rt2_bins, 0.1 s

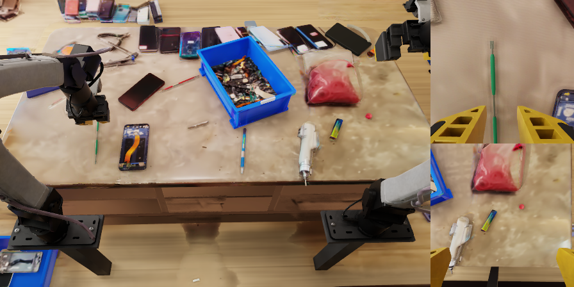R 273 -422 297, 44 0 -90, 1 -100 1, 94. L 303 328 52, 22 6 -97, 14 -99 -3, 27. Camera -251 7 727, 57 -2 -82, -2 -100 1

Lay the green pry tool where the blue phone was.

0 128 128 128 128 128 128 0 129 130 126 128 128 128 184
